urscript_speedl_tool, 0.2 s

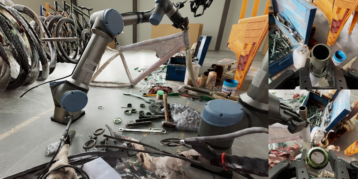R 417 -124 1003, 21 72 66, 97 -24 -4, 44. L 398 -38 1155, 74 58 33, 52 -20 -83, 36. Camera 477, 0 38 93, 100 0 0

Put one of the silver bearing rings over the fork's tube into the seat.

speedl(in_tool([0.000, 0.000, 0.000, 0.00, 0.00, 0.00]), a=5) # right
rq_move(242) # right
speedl(in_tool([0.001, 0.000, 0.000, -0.01, -0.01, -0.02]), a=5) # left
rq_move(97) # left
